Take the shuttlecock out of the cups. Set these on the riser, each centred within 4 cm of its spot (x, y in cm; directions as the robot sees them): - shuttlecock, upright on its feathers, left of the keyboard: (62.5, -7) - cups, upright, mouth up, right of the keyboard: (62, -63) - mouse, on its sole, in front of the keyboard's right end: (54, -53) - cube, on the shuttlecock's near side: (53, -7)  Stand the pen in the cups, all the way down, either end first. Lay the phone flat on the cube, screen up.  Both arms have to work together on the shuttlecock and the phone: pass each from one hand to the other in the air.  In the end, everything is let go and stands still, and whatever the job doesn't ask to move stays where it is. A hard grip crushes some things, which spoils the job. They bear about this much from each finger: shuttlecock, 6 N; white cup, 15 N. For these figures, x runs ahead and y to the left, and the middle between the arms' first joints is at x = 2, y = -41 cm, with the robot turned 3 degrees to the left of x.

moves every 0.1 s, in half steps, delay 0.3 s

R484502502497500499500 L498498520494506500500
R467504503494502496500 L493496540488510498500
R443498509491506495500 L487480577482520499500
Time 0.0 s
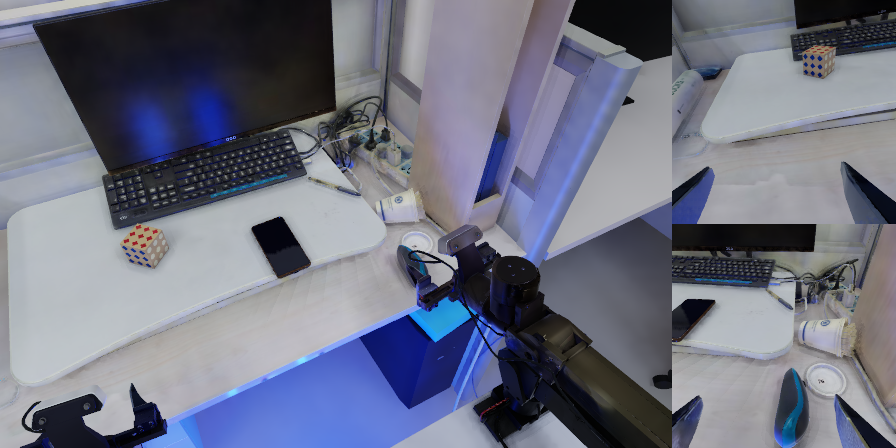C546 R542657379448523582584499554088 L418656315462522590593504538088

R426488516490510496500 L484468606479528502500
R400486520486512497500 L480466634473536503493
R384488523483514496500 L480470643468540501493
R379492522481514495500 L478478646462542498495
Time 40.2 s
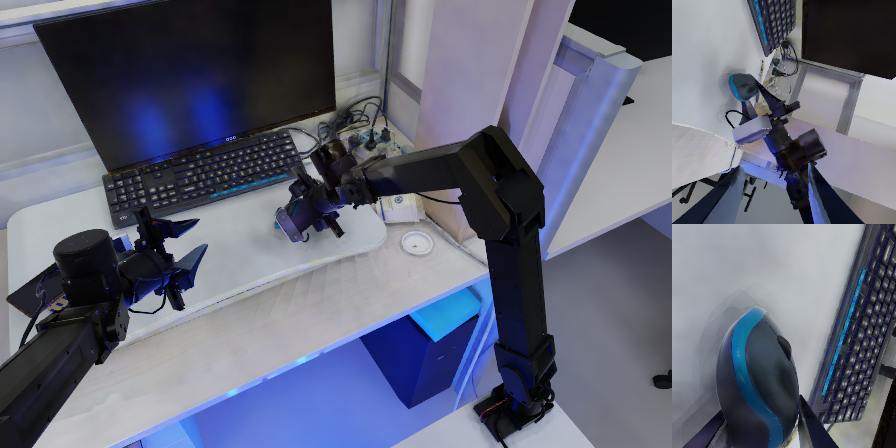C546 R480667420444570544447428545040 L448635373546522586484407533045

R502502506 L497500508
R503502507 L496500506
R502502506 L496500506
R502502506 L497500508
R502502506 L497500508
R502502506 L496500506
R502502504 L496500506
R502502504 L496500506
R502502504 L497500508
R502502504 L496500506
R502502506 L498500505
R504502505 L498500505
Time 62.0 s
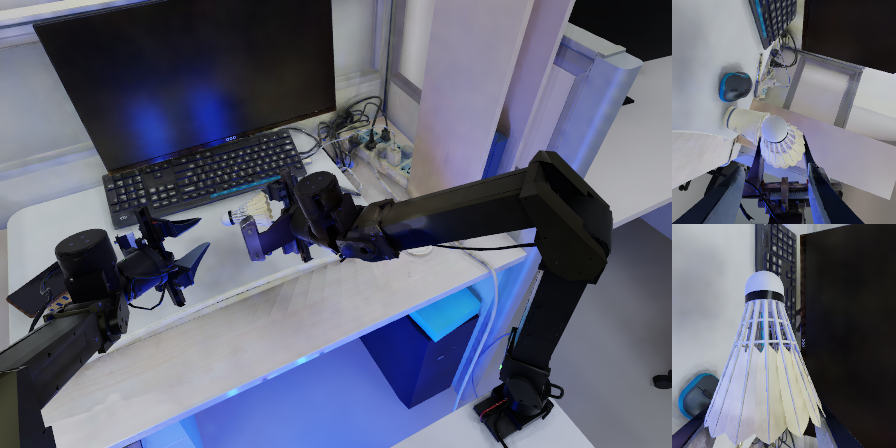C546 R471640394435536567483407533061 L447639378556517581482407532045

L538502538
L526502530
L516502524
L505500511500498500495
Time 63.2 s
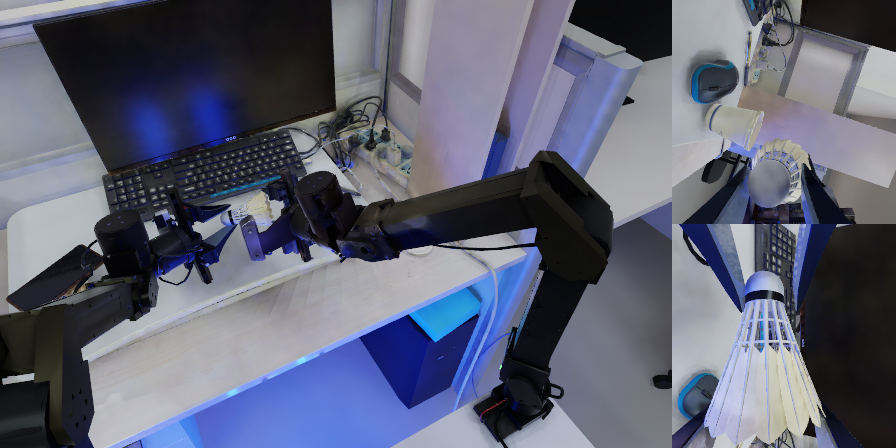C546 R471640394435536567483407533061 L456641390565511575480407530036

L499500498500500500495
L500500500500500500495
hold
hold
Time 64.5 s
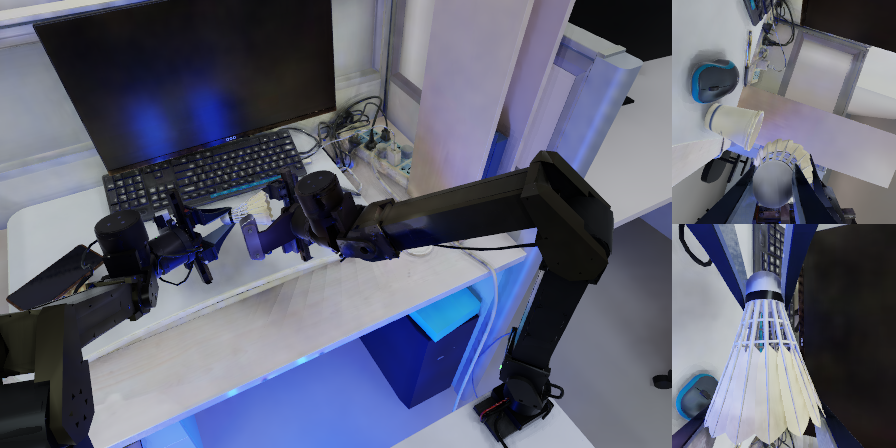C546 R471639394435535567484407533061 L456642390565511575480407531025

R498496501
R498496501
hold
hold
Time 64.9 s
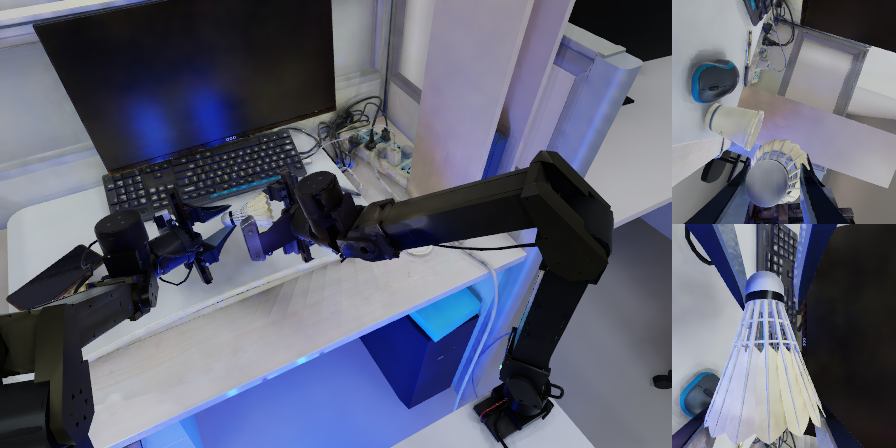C546 R471640394435536567483407534061 L456642390565511575480407531034

R498496501 L498500501500500500495
L500498500500500500495
L500498500500500500495
L500498500500500500495
L500498500500500500495
L500498500500500500495
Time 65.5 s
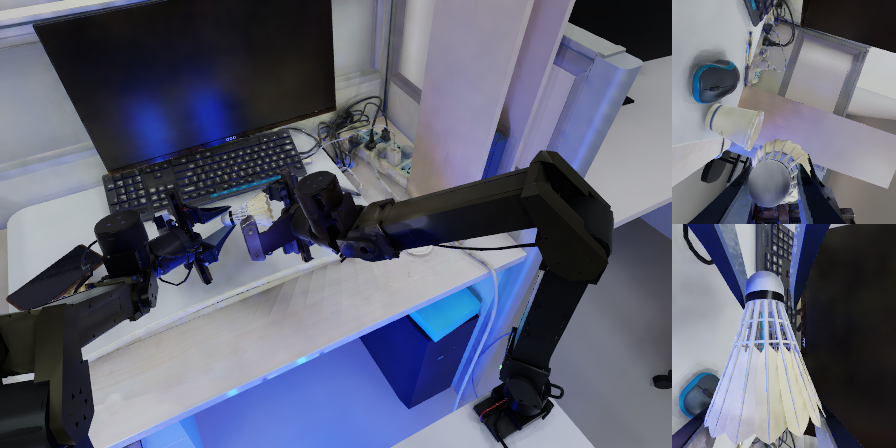C546 R471640394435536567483407534061 L456642390565511575480407531031

hold
hold
hold
hold
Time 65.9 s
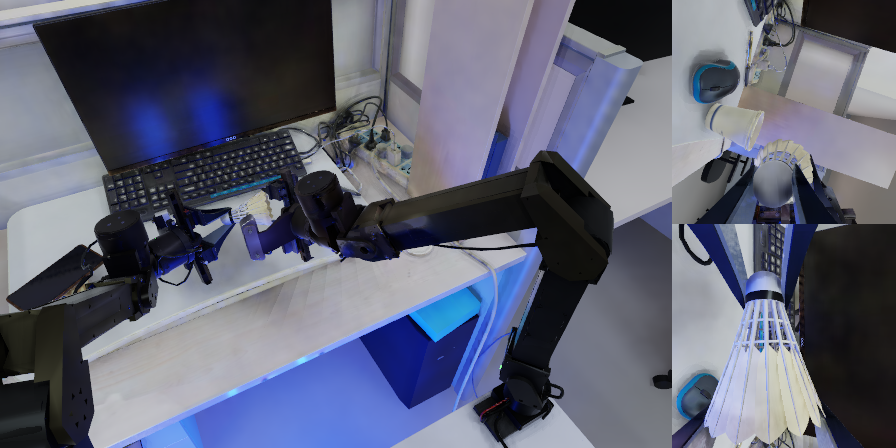C546 R471639394435536567484407533061 L456642390565511575480407531025

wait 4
R500502500500500500519
R500502500500500500519
R500500500500500500512
hold
hold
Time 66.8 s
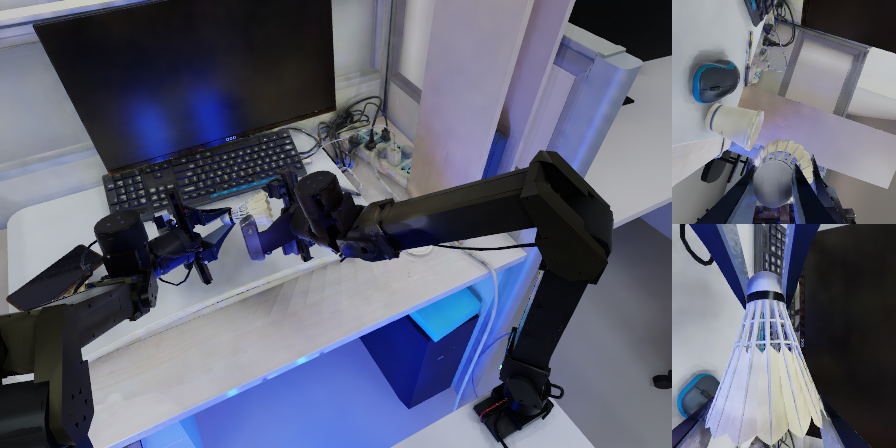C546 R471640394435536567483407533072 L456642390565511575480407531025

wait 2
R512498504500500500495 L483504496
R522498506500500500495 L465506493
R540498513496504500500 L434506493501500519500
R550496522488508498500 L412506498502500536500
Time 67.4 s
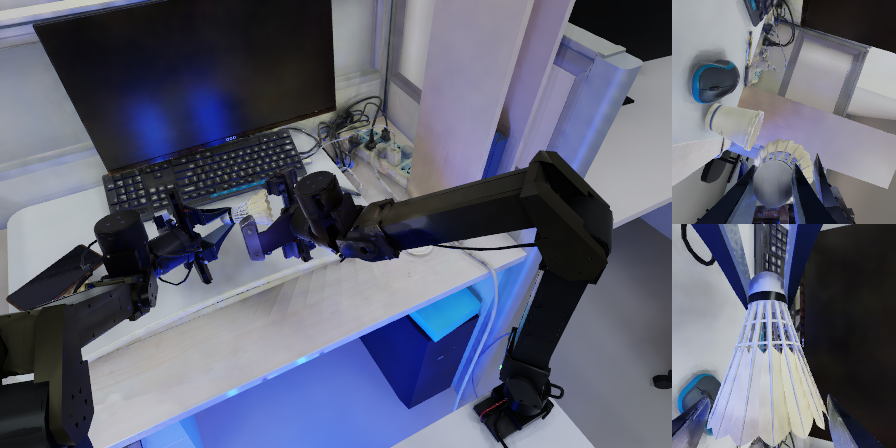C546 R471640394435536567483407533078 L456642390565511575480407531025

R553502534475520497495 L406504504501500558500
R548508543464528498495 L408504508500502572500
R546510548457534496495 L409510510498500579500
R547516550454538493495 L404518510497500581500
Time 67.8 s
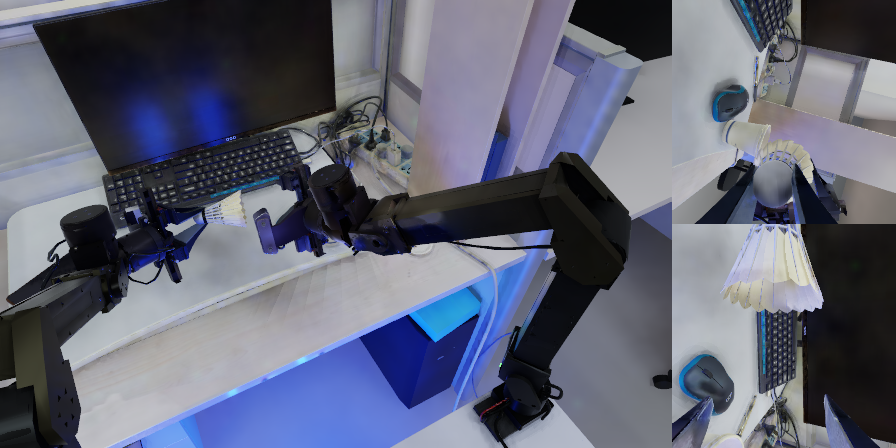C546 R477639396437538568483408536074 L445641390562516576488405530025

R548524547451540492495 L404524510495498582500
R550524546451540492495 L402518510495498582500
R550524546451540492495 L401512513497500581500
R549522545452538494495 L400512514497500581500
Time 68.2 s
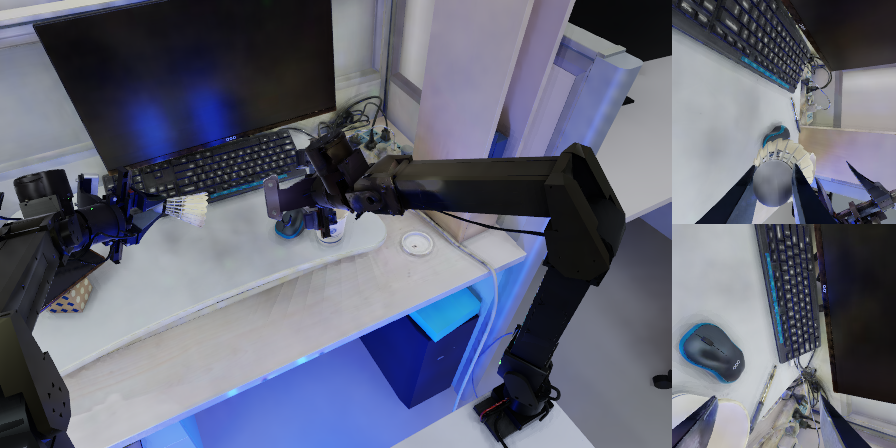C546 R486639406454557568492421561066 L424638393545544578538412528025

R548522543450538495495 L400512514497498581500
R549522540449540493495 L398508515498498583500
R549528538451538492495 L392506512495498582500
R549534534453536491495 L385508511495496580500
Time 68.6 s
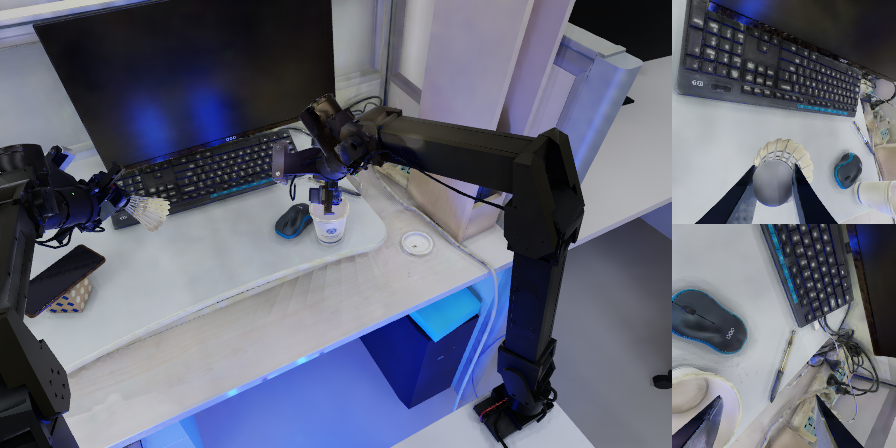C546 R493641417473576558507441580060 L406637396518560578576441528025

R548542532456534494495 L384524498485492558500
R547548530459532495495 L388536486477488538500
R540554522467524494495 L409552473471486514500
R535556516474518496495 L427560465470484500500
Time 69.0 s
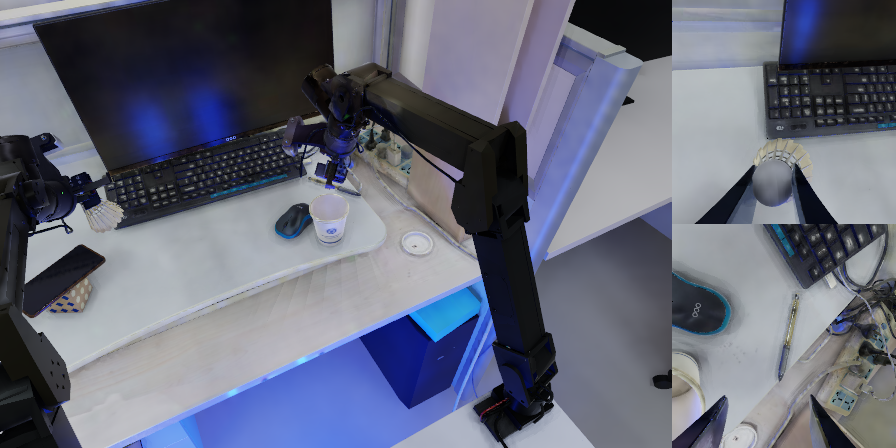C546 R501645427488591541525463590053 L387637398486563576594483530025

R527548513480514498495 L454562472474488494500
R520542511485512500495 L470560480480492493500
R516534508487510499495 L484560487484496494500
R516528508488508498495 L490560491488498496500
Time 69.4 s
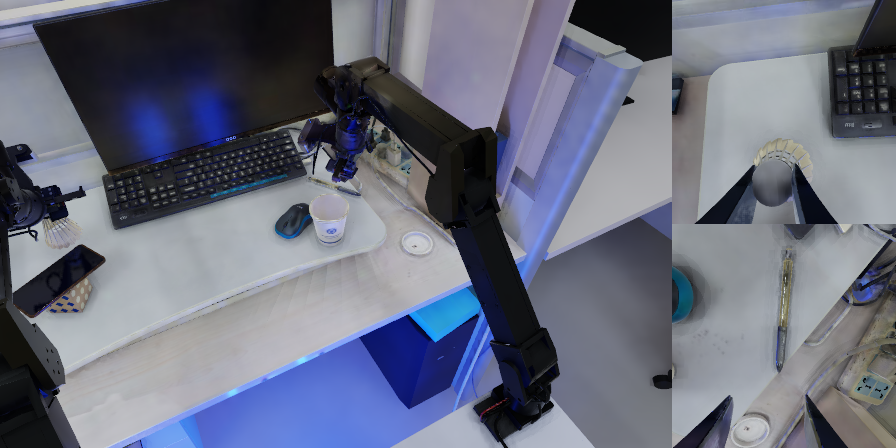C546 R508653433496596527537477590047 L371643394474570566592497539025

R512522504491506499495 L496548495490498498500
R510516498491504499495 L495538498493500499500
R505508496494504500500 L496524500
R504506494 L497514499
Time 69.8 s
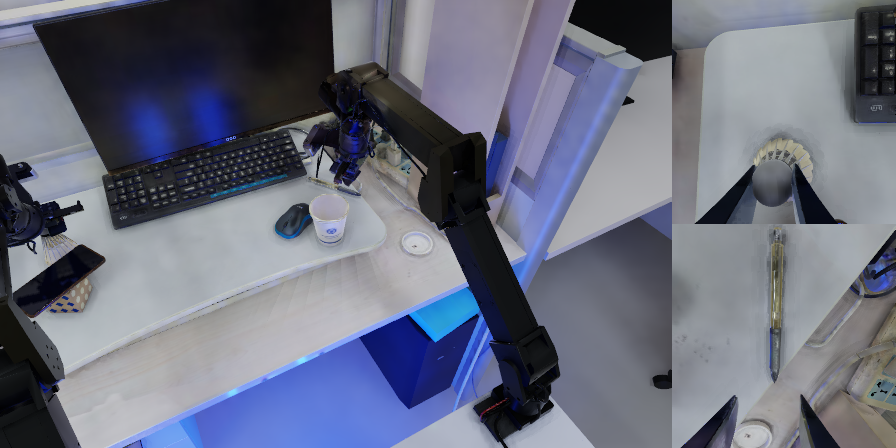C546 R510660436498598520542483589040 L368654392476578558591497542025

R504502494 L497510499
R504502494 L497508499
R504502494 L497508499
R504502494 L497508499
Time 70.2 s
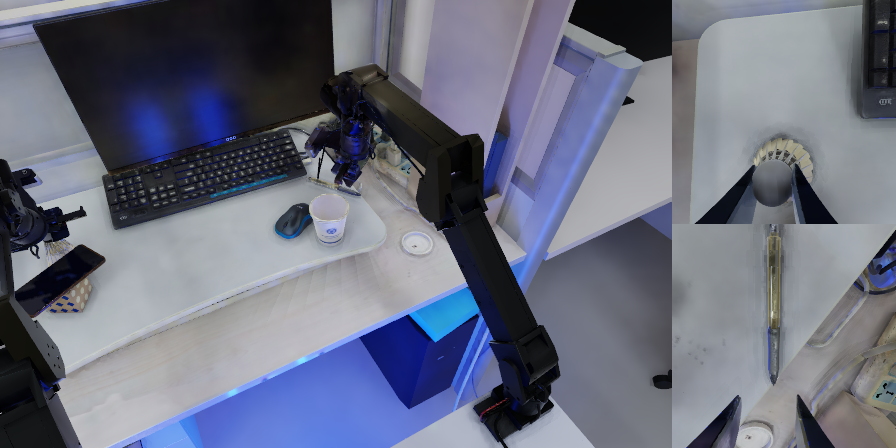C546 R510661436498598518543484589036 L367656392476579557591498542025

R504502494 L497508499
R504502494 L497508499
R504502494 L497508499
R504502494 L497506499
R504502494 L498506501
R504502494 L500506500
R504502494 L500506500
R504502494 L500504500
R504502494 L500504500
R504502494
R504502494
R505502496
R505502496
R503502497
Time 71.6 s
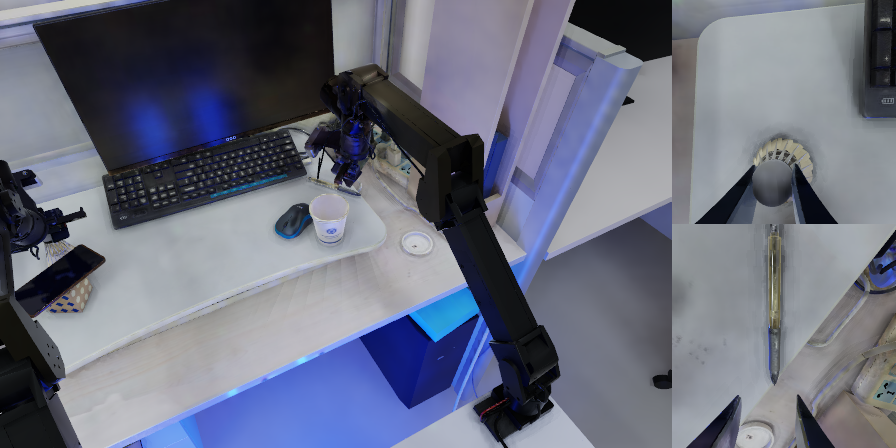C546 R510661436498598518543485589036 L367657392476579557591498542025

hold
hold
R503500497
R503500497
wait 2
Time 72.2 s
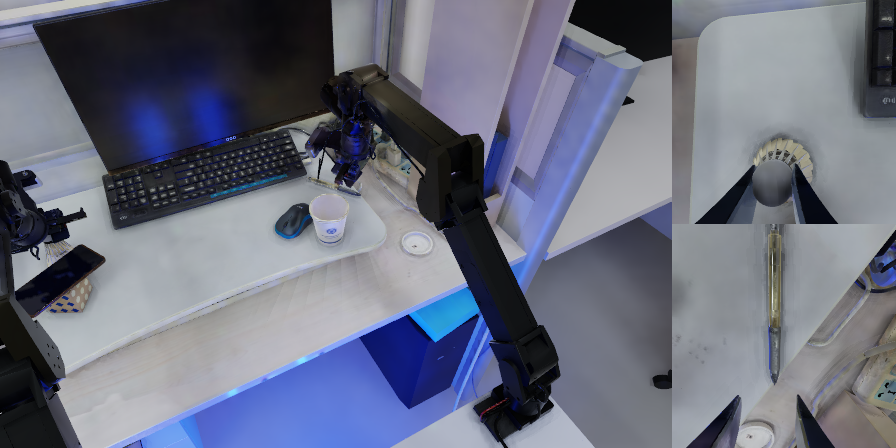C546 R511662436498598518543485589036 L367657391476579556591498542025

R501516502495500504491 L500500500500500500522
R499532507492502508491 L500500500500500500522
R498542512490502508494 L500500500500500500513
R496544512492500508500
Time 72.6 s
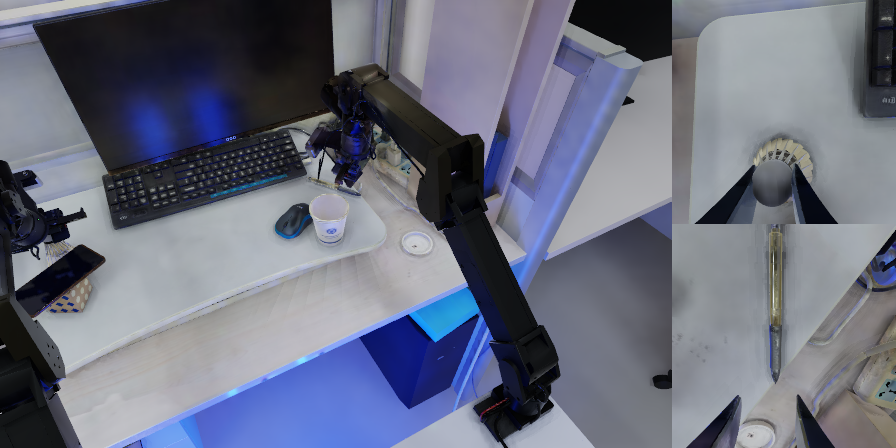C546 R511662436498599517544486589035 L367657392476579556591498542029

R495540509495500504500
R492538508
R493532505
R493524505
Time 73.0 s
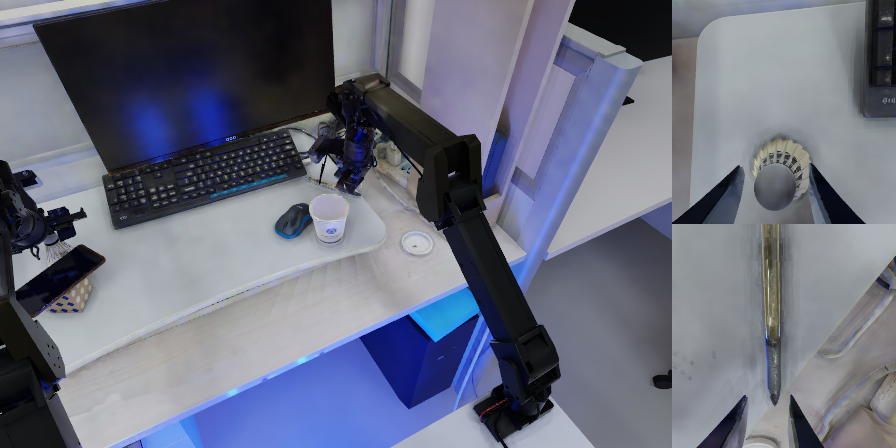C546 R511668437495599511546492589027 L367657392476579556591498542045

R495512504501498502474 L503486492
R495510504501498502474 L506472484
R498508505504498498486 L514444466
R500508506504500498491 L519416453505500502500
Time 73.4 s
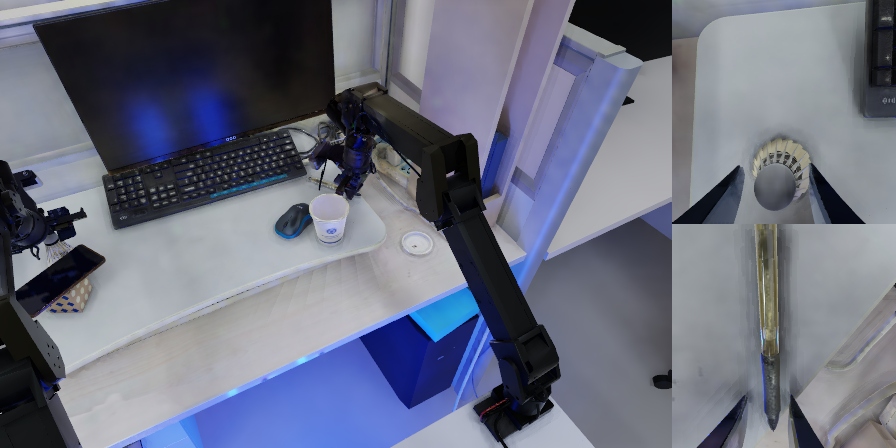C546 R511673437493599510546494589021 L367657391476579556591498542045

R500510506504500498491 L527416435511500506500
R500510506504498498491 L532430426516500508500
R500508506 L528444432519500509500
R500508506 L522448443522500510500
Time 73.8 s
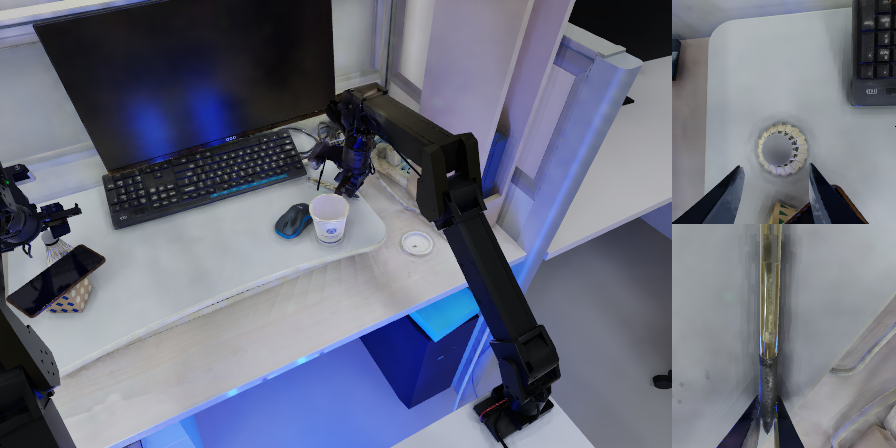C546 R510673437492599510546495589011 L370649385475579557591498542045

R500508506 L518458456521500509500
R500510506 L516464465518500508500
R500510506 L512472478513502505500
R500508506 L508478484510502502500
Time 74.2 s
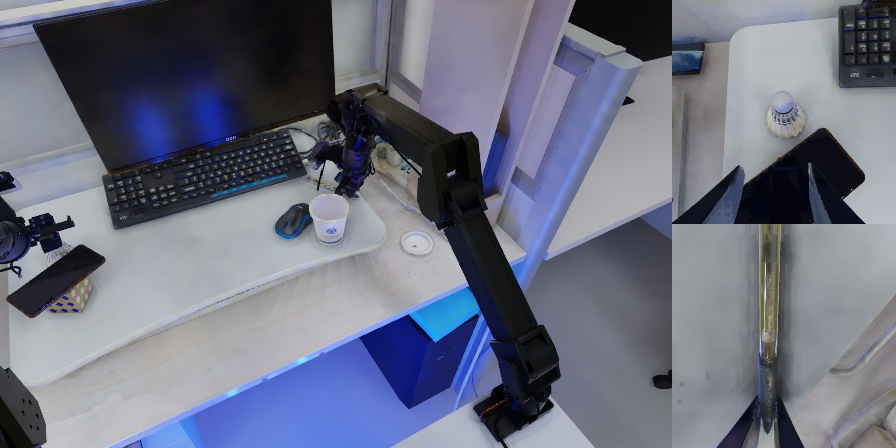C546 R510673437492599510546494589010 L375641373471573562590499543045

R500508506 L503484492505502502500
R500508506 L501488497
R500510506 L500492500
R500510506 L500492500
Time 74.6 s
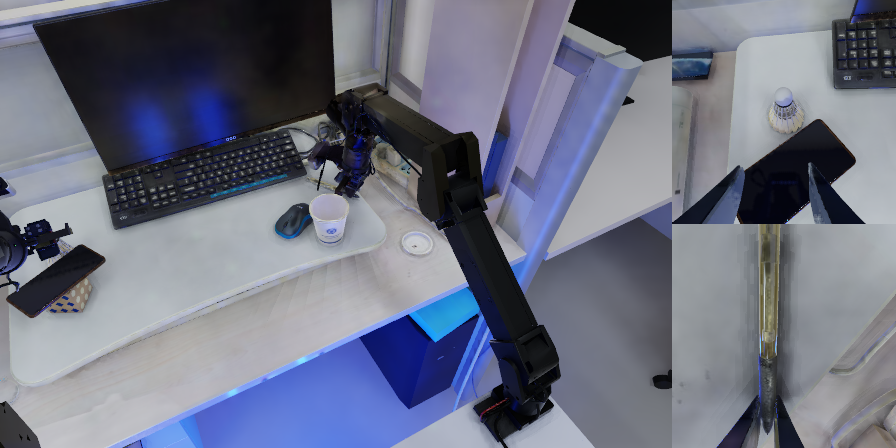C546 R510673437492599510546494589010 L378637367469567568590499543045

R500508506 L500492500
R500508506 L500492500
R500508506 L500492500
R500510506 L500492500
R500508506 L500496500
R500508506
R500508506
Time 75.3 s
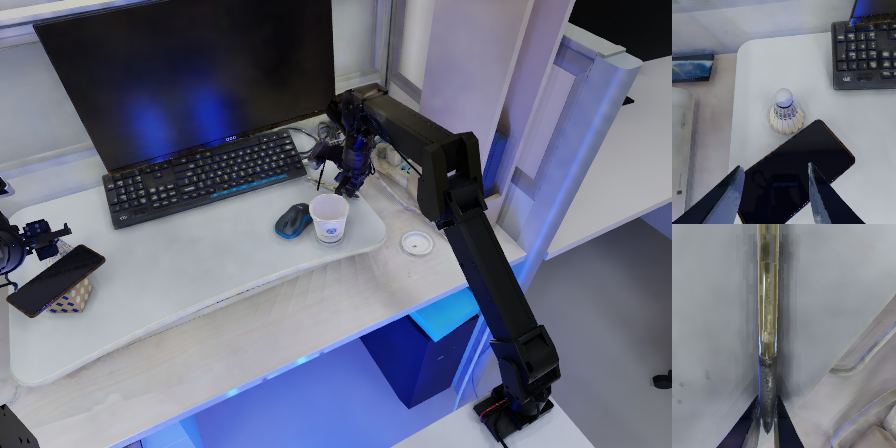C546 R510673437492599510546494589010 L378636367469566568591499542045

R502492504
R503474503
R506438493505492491491
R506408482506484484491
R505406476515466470491
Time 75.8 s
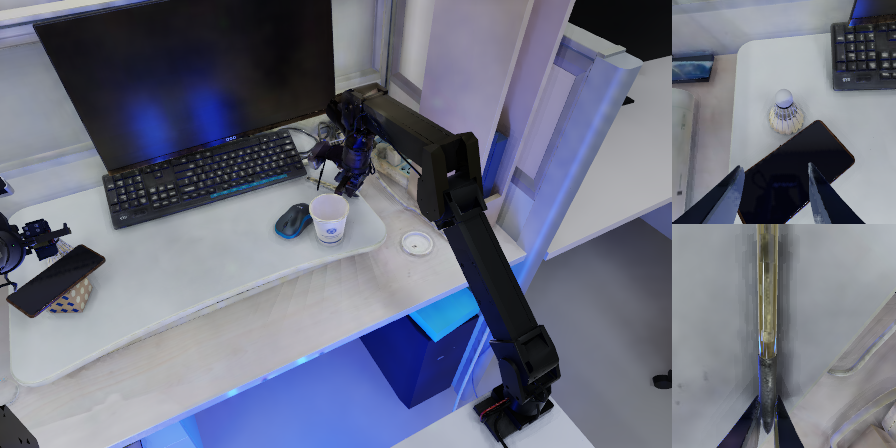C546 R510673438492599511546493589010 L378636367469566568591499542045

R504422464518452456491
R500430470522444450491
R500424480527444450491
R500414485529444451492
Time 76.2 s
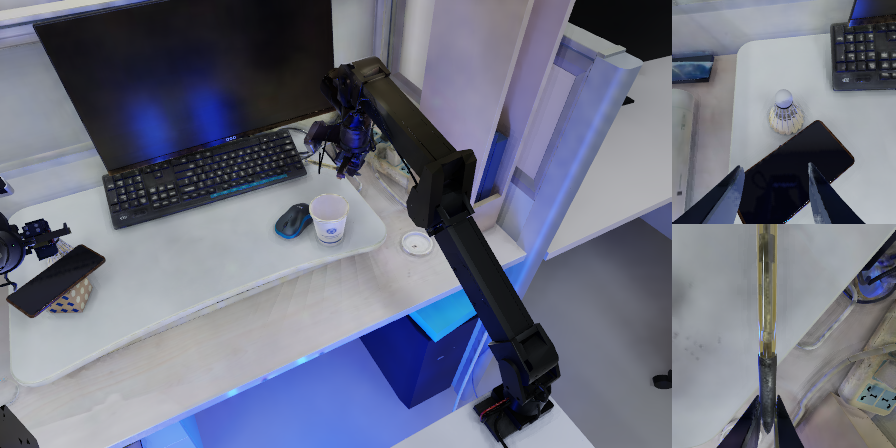C546 R510658437500598520533481592010 L378635367469566569591499542045

R501412487531444450492
R500418485531444450492
R498422486532444452492
R489418489539442458492
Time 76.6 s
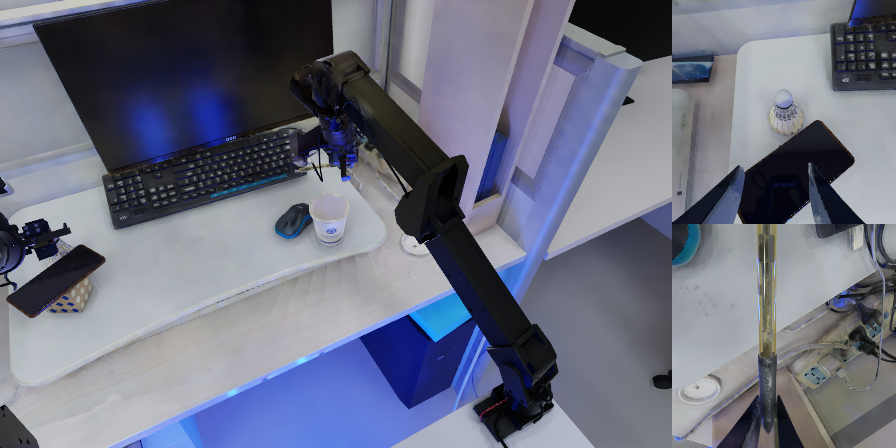C546 R508645433517590539490462592010 L378635367469566569591499542045

R486422486538444456492
R485434480537444454492
R484438476535444453492
R481442471535444455492
